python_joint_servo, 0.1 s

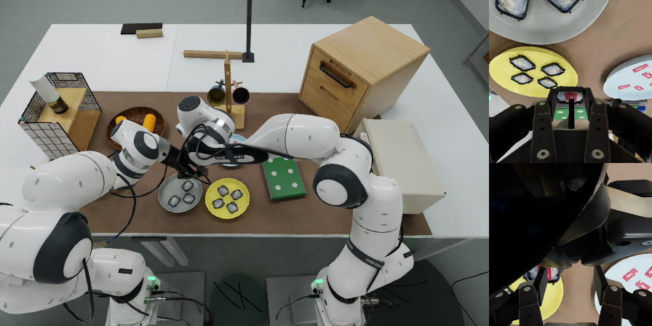R joints 18 29 38 -92 -22 113 -27, 420 134 119, -1 -2 -100, 100 2 -1, 53. L joints -7 -16 -12 -151 -60 129 -66, 390 153 116, 1 -65 -76, 100 2 -1, 37. Camera -156 -12 1037, 53 -2 -85, -1 -100 2
right.servo_j([0.319, 0.504, 0.656, -1.602, -0.381, 1.978, -0.466])
right.gripper.move(0.053)
left.servo_j([-0.115, -0.288, -0.208, -2.631, -1.039, 2.249, -1.150])
left.gripper.move(0.037)

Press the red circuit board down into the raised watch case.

right.servo_j([0.319, 0.507, 0.656, -1.608, -0.381, 1.993, -0.461])
right.gripper.move(0.052)
left.servo_j([-0.114, -0.286, -0.206, -2.624, -1.040, 2.245, -1.150])
left.gripper.move(0.000)
